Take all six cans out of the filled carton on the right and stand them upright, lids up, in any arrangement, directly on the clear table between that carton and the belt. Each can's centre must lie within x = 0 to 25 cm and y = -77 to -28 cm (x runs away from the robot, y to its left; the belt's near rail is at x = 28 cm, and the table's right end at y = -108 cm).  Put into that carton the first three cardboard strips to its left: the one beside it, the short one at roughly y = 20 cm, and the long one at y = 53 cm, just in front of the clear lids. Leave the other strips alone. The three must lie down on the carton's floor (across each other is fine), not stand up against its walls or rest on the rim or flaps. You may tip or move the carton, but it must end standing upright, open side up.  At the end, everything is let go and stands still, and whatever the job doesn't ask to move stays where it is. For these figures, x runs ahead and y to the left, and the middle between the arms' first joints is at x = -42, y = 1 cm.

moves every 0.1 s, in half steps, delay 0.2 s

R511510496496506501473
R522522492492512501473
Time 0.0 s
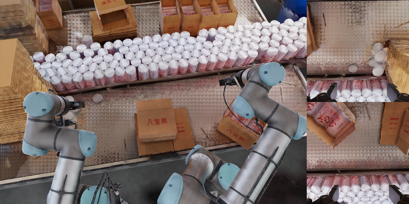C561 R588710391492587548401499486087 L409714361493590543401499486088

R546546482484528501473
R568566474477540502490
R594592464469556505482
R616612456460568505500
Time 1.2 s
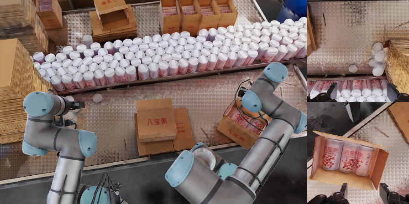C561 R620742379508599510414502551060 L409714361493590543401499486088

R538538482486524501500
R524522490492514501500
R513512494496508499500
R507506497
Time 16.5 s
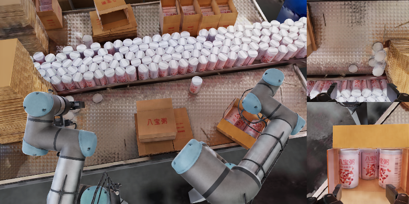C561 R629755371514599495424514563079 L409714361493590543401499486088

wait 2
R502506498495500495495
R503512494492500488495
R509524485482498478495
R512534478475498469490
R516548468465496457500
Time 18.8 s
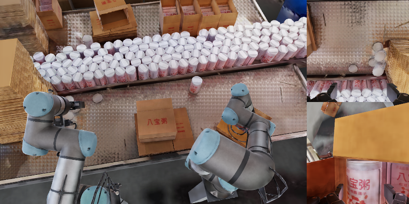C561 R637783360546583469435556552064 L409714361493590543401499486088

R500500500500500500460
R500500500500500500460
R495484503500500500460
R493468507
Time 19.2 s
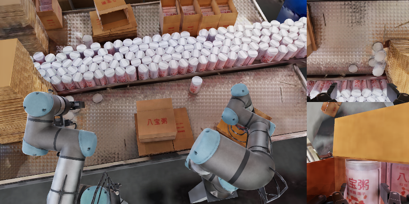C561 R638783360547583469435556552061 L409714361493590543401499486088

R485432514
R480398523
R472360530
R465330536
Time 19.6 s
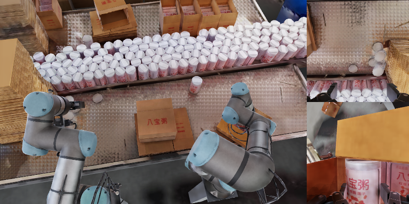C561 R637779360546583468435556551061 L409714361493590543401499486088

R456308543500502502490
R448298550499506506490
R428320564496520522490
R411344578493534537490
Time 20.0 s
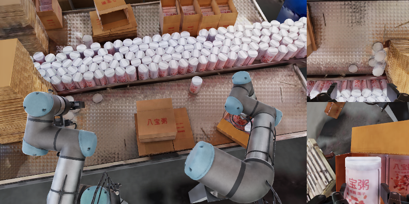C561 R633759365546583468435556552061 L409714361493590543401499486088

R397392587489548553490
R390430592487556563490
R387460596484562568490
R387478598483566572490
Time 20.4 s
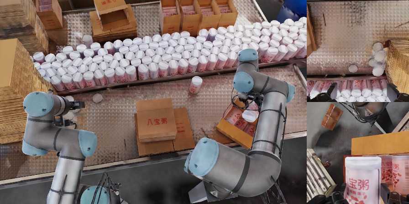C561 R622742375526588460434547559061 L409714361493590543401499486088

R389486600483568574490
R389490600483568574490
R390492602483568574490
R390492604483568574490
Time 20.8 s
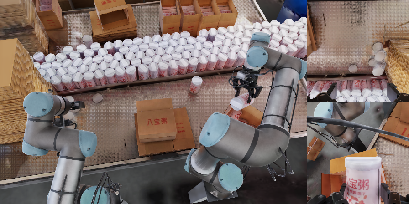C561 R609740386487587452441532574061 L409714361493590543401499486088

R392494605483568574490
R392496605483568574490
R397516601486566577490
R403536598488564579490
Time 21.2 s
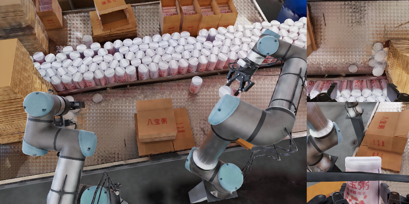C561 R595740398449573455455522587061 L409714361493590543401499486088

R413578590494560580490
R422616582497556583490
R435652570504552580490
R445676557509546577490
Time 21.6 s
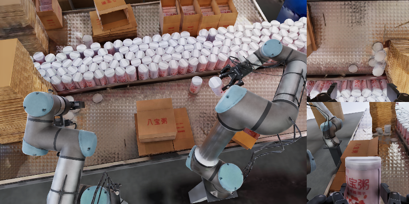C561 R584747410418549470473513595061 L409714361493590543401499486088

R455688547510540569490
R461694538511536561490
R469682527508526544490
R477668516507518530490
